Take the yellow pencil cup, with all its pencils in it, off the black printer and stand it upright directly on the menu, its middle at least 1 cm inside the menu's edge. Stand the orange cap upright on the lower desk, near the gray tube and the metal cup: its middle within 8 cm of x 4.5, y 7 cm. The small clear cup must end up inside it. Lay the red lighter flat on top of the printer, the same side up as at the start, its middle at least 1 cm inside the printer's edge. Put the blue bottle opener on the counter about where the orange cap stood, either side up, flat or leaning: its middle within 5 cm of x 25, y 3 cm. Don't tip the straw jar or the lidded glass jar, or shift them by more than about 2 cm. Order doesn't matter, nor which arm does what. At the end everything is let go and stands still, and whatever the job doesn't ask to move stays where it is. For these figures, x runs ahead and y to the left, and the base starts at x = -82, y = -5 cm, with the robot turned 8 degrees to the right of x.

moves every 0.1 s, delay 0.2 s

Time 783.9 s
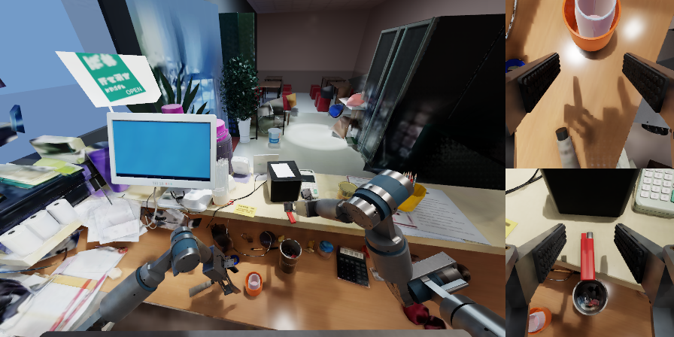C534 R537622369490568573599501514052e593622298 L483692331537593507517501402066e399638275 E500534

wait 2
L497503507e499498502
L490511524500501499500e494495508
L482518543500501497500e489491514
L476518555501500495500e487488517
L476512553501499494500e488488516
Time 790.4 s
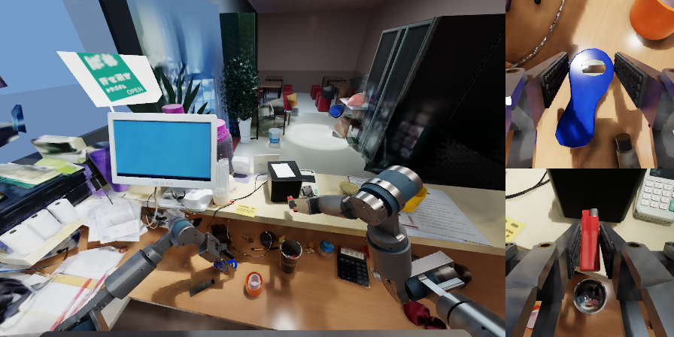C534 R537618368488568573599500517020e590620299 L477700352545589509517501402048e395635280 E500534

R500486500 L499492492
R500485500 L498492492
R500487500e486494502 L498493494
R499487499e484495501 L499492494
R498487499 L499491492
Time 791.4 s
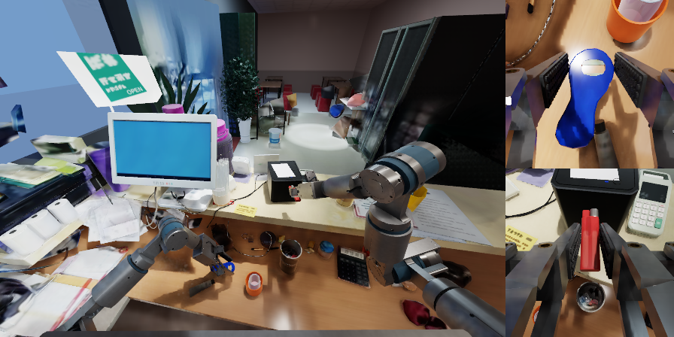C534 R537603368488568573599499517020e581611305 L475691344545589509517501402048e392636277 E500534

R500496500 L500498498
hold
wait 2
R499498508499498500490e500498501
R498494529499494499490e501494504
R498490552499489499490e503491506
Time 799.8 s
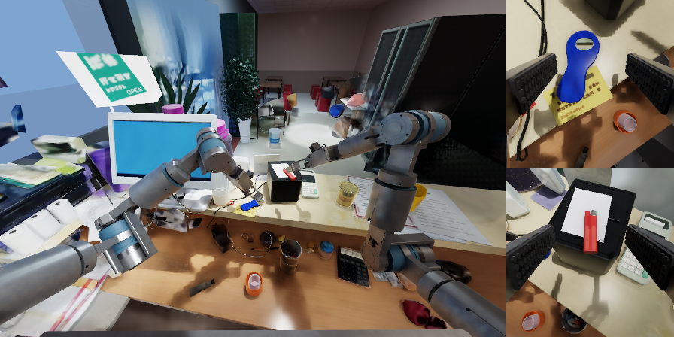C534 R540593387472568568593500537073e577604308 L501626379532589533572501430071e415587319 E500534

hold
hold
hold
hold
hold
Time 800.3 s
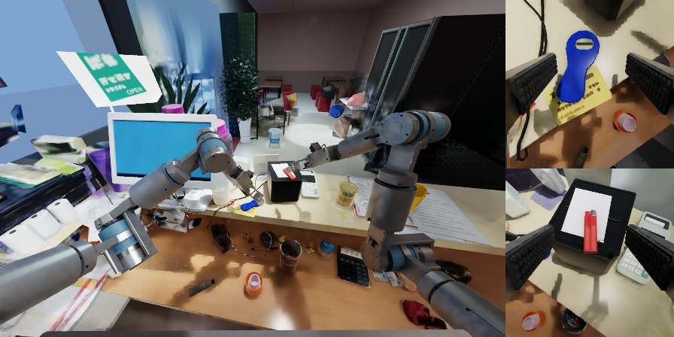C534 R540593387472568568593500537073e577604308 L501626379532589533572500430071e415587319 E500534

hold
hold
hold
hold
hold
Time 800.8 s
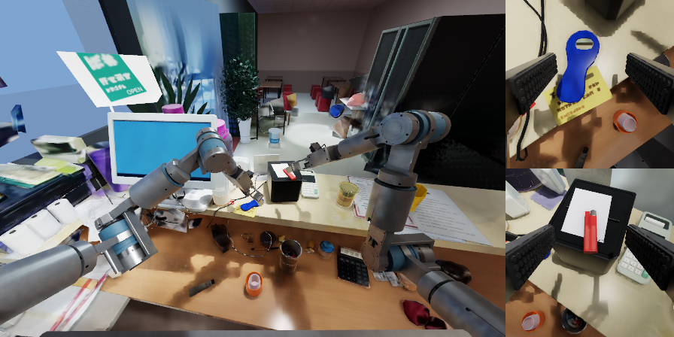C534 R540593387472568568593500537073e577604308 L501626379532589533572500430071e415587319 E500534

done
